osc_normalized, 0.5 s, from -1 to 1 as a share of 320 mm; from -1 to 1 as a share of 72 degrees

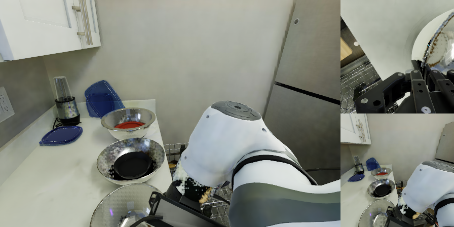R 465 -144 86, 27 -16 -95, 83 -46 31, 10. Camera 533 105 505, -26 -87 -41, -96 28 2

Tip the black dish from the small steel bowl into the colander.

[0.000, 0.001, 0.000, 0.000, 0.000, 0.000, 0.99]
